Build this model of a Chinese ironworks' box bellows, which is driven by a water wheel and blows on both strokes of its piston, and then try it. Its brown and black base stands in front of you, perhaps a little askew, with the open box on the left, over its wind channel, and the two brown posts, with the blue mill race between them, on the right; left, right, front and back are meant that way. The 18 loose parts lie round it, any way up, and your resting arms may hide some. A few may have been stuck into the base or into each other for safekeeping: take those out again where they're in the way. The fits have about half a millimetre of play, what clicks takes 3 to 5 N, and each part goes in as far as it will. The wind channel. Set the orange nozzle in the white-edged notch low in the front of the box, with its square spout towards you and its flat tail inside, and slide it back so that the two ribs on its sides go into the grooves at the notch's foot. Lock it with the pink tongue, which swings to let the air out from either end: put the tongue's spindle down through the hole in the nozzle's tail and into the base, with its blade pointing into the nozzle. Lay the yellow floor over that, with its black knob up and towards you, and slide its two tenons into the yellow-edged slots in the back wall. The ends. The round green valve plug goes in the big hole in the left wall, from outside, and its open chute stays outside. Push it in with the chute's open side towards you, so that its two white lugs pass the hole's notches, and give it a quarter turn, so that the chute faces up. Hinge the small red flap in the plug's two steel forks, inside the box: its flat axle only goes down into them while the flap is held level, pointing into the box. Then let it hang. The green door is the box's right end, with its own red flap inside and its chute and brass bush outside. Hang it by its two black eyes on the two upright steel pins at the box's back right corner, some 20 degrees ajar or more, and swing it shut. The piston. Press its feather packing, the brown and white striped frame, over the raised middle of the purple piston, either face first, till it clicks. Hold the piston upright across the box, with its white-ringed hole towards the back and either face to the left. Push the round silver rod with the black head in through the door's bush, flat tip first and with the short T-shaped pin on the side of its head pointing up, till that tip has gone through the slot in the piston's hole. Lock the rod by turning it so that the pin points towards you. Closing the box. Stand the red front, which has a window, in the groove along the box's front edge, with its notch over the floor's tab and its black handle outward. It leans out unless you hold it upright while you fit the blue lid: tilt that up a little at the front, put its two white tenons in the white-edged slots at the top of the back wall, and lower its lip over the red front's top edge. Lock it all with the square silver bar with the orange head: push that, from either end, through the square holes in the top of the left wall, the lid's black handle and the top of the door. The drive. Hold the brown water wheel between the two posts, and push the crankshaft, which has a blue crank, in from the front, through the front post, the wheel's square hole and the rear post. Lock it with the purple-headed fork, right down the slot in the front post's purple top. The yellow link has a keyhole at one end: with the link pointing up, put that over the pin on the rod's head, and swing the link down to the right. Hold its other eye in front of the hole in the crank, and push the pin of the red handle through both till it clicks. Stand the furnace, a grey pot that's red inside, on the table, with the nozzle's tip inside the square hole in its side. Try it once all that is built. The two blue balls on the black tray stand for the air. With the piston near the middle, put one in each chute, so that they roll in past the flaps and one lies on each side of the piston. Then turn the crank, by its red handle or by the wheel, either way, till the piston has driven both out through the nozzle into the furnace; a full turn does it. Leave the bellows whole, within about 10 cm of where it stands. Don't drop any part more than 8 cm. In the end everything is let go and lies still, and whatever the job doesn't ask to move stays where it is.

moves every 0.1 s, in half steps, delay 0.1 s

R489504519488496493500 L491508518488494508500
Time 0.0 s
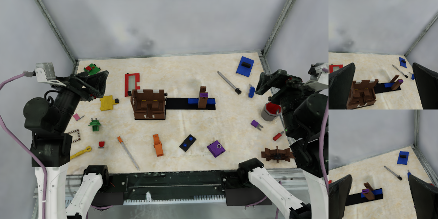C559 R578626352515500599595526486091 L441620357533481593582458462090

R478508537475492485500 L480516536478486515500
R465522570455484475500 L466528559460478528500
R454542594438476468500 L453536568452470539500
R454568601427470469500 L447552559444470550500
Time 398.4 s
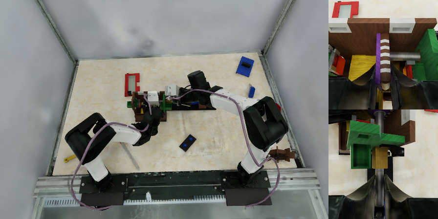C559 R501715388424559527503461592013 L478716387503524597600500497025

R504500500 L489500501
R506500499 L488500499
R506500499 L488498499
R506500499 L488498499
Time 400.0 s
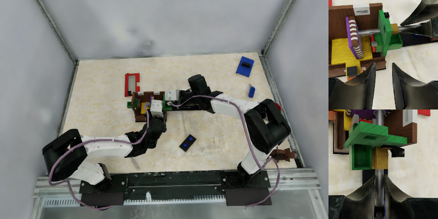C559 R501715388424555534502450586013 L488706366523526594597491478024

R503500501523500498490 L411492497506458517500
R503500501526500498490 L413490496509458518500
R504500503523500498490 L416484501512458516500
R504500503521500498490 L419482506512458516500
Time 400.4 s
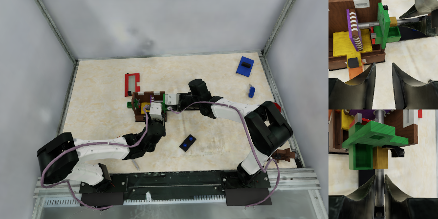C559 R501715388424551540503441581013 L487706362523528593597492478024

R503500501530500497490 L418484514512458514500
R503500501541500498490 L418484520513458514500
R503500501547500497490 L422482523515458513500
R504500503550500498490 L425480523515458513500
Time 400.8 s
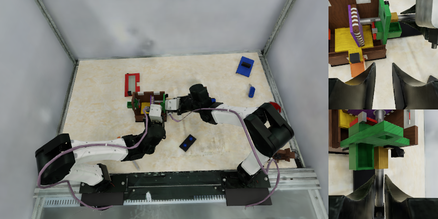C559 R501715388424544548503428570013 L486706361522530593598493479024

R504500503549500496490 L426480525515458513500
R502500504549500496490 L426480525515460513500
R499502507549500496490 L430480525515462513500
R499502507549500496490 L439480521514466511500
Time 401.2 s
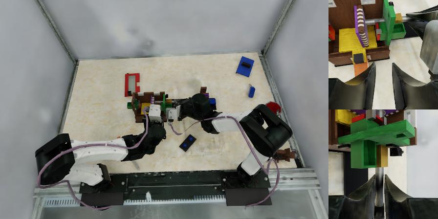C559 R502715387424532557502413550013 L484706361517529594599495484024

R499500507549500496490 L444482518513468509500
R499500507547502497490 L452484517512472507500
R499500507547502497490 L462484514512478505500
R501500506547502497490 L471486510508482503500
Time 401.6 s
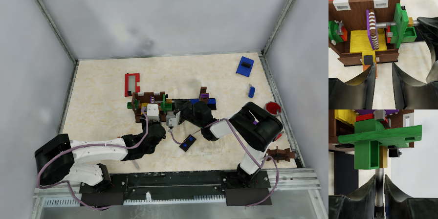C559 R501715387424521562501406533013 L480705363510527596600498491024

R503500505543502497490 L478490506507488501500
R505500506538504497490 L487492504505492502500
R505500506527504496490 L492496502
R505500506518504496490
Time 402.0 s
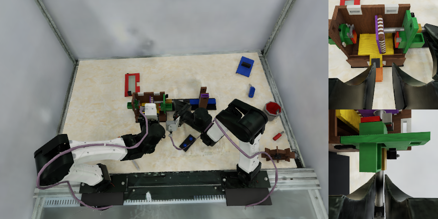C559 R501715387424510564501401517013 L477703364504524597600499496024

R507500505511504495490
R507502505509504496490
R507502505507504496490 L504502500
R505502506508504498490 L504504498
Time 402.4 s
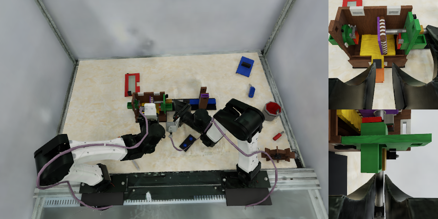C559 R501715387424509564500401515013 L477703364503523597600500497024

R505502506505504497490 L502504499
R505502506 L502504499
R505502506 L502506499
R504502505 L502506499
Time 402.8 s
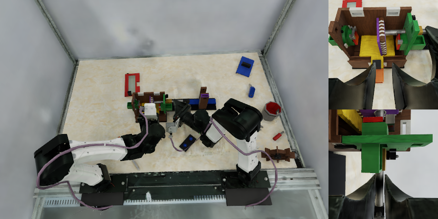C559 R501715387424508564499401512013 L477703364503523597600499497024

R504502505 L502506499
R504502503 L501506497
R504502503 L501506497
R504502503 L501506497
R504502503 L501506497
R504502503 L501506497
R504502503 L501506497
R504502503 L501506497
R504502503 L502506499
R504502503 L499506498
R503502501 L499506498
L499506498
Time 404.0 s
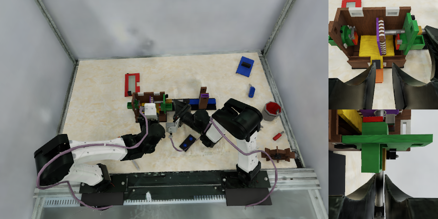C559 R501715387424508564499401512013 L477703364504523597600499496024

R502502499
R504502498
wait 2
R501502497500502500520
R501502497500502500520
R502502499500500500518
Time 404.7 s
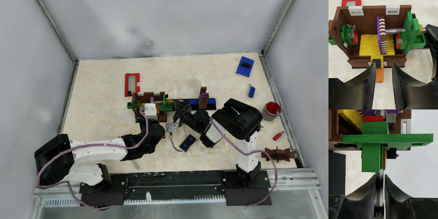C559 R502716388425510566498401513030 L477703364504524597600500496024

R495492498
R489490496502496504500
R490490498502496504500
R492490497502496504500
R493490499504496503500
R493490499
R494490501
R494490501
R494490501
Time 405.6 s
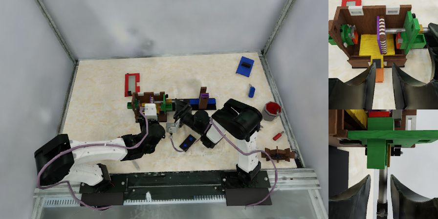C559 R502717387425510566498401513032 L477704364504524597600500496024

R496490500
R496490502
R498494501
R498496501
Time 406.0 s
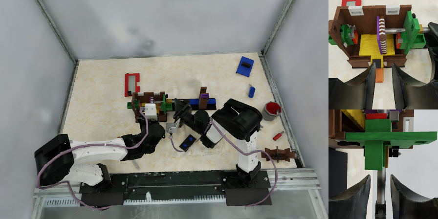C559 R502716387425509565499401512032 L477704364504524597600500496024

hold
hold
hold
hold
R515496486498500501540 L500500482500500500514
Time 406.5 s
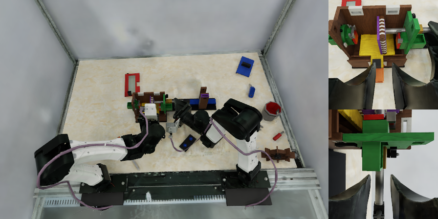C559 R502716387425508565499401512032 L477704364504524597600500496024

R530492474498500501540 L499500462500500500514
R545486460500500500532 L498500450500498500510
R554474456501500502506 L492494446
R550456462504500505500 L484486454503492496500
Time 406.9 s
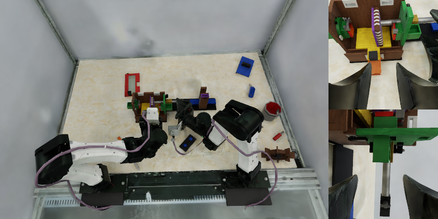C559 R506717382424512564497401514075 L479706357507526596600502492038

R544452467504500505500 L483480461504490494500
R543454479 L498460459501494488500
R543464483498504501500 L514438455499498480500
R546476489490506498500 L519414448494500474500
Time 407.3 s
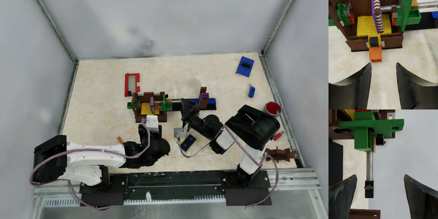C559 R510707378423504564502400509075 L480706349509529595600501490038

R547486492483508497500 L509408445490498469500
R553494503475512499500 L490412465478484469500
R555504509470516502500 L474420488467474469500
R562512523459520507500 L473436527456458468500
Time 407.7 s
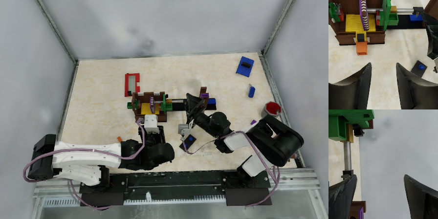C559 R517698379427503568506401511075 L484690344512536592598479495038

R566512535452526512500 L473456553447446468500
R580500554443536524500 L479478579442440468500
R592492564436544533500 L485488588443440466500
R601496571431552541500 L486490598447442459500
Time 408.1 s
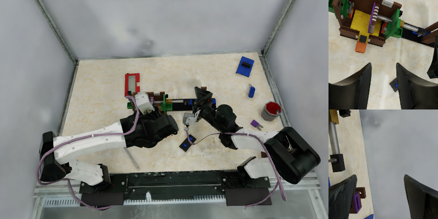C559 R525692386435507576518405524075 L481685357493556583590468528038

R608508570428558544500 L489490605449442454500
R610518566428560549500 L483492615455442449500
R613522563432564553500 L478494624458444445500
R616526564436566556500 L468500625463446442500
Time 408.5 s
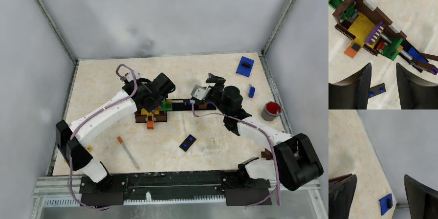C559 R540686399454515587547421538075 L478684378483575564566460564038

R614532564440568559500 L462500628467448442500
R615536566445570560500 L453504623472452443500
R617534565450572562500 L447506619476454443500
R622538567457574563500 L437512613480456441500
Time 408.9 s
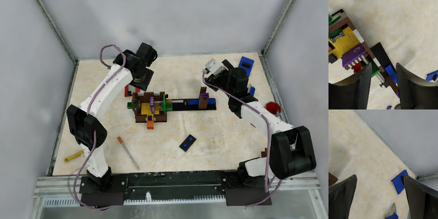C559 R555686412476526594577446535075 L468687401487587548533458585038

R625540568462576563500 L431514609483458442500
R629550573469578564500 L427524600484462441500
R633558575473580562500 L426532594485466443500
R633570575478578560500 L436548569483474446500
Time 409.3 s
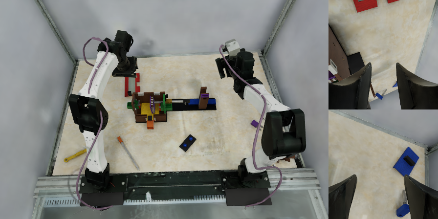C559 R572691426499535594596475510075 L453695418500593537501463593038

R634580575483576557500 L449556556483482452500
R630592570487570551500 L469574522481494460500
R624598566492566546500 L481584503479504466500
R613608563496556538500 L486594476476512474500
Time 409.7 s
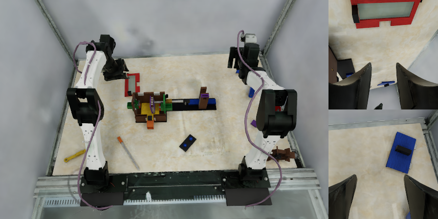C559 R590704441519544588598499479075 L443709423513596524485478596038

R602614559497550530500 L485606456472518480500
R584608553501536520500 L491592460480518486500
R569592551504528513500 L499568476490516489500
R555556544507520505500 L506534495500512491500
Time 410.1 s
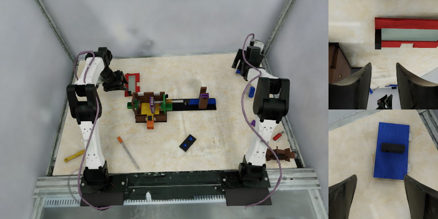C559 R601726449527552581592510463075 L440726416521598508489494599038

R546524544510516502500 L506514504504508494500
R537494531509512500500 L505504506504506494500
R533480517509512500500 L504502503502504495500
R530482503506510499500
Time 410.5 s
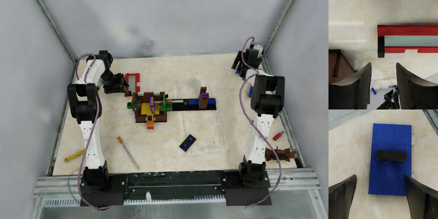C559 R603730455528550582591512461075 L441727416522597509492493599038

R530488497504510498500
R529492495502510499500
R529494495502510499500
R526494494500510500500
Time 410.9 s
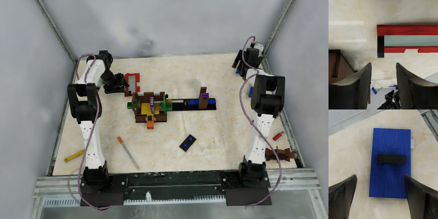C559 R604729455529549582591512460075 L441727416523597509493492599038

R518494496500508500500
R508494498
R500494500
R496494502
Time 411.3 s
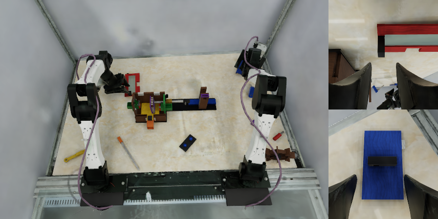C559 R607729455533549581589512457075 L441727416524597509493493599038

R496496500
R496498500
R495500498
R496500497
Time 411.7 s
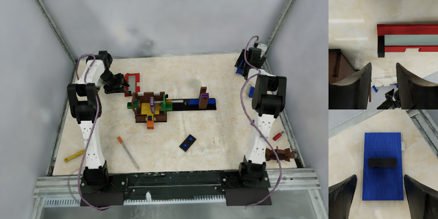C559 R607729455533548581589513457075 L441727416524597509493493599038

hold
hold
hold
hold
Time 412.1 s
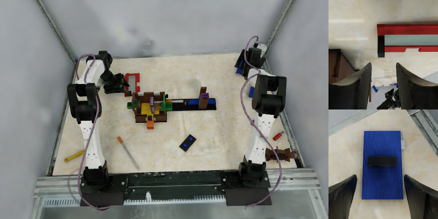C559 R607729455533549581589512456075 L441727416524597509493493599038

R498496501
R498496501
R498496501 L504516498
R500496500 L505530497499498498500
L505528497
L508524503
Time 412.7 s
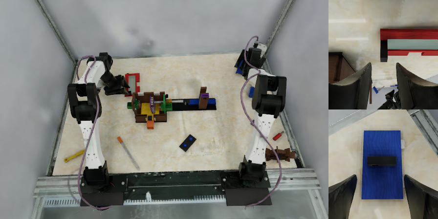C559 R607729455533549581589512456075 L441731414524597507493495600038

R498496501 L511520508
R498496501 L513522509
L512516507
L512512510
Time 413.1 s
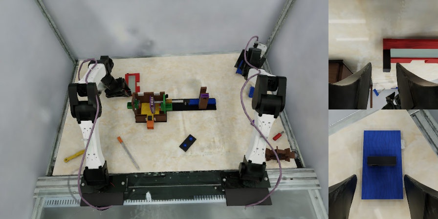C559 R607729455533549581589512456075 L441735415524597508493494600038

L512512507
L512512507
L513514505
L514512506
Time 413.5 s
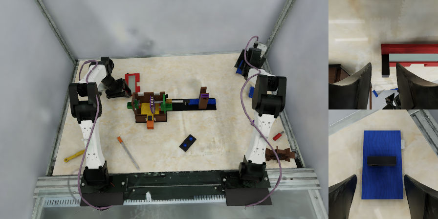C559 R607729455533549581589512456076 L441737415524597508492493599038

L513510505499498498488
L515508504499498498488
L515504504499500498492
L515502504
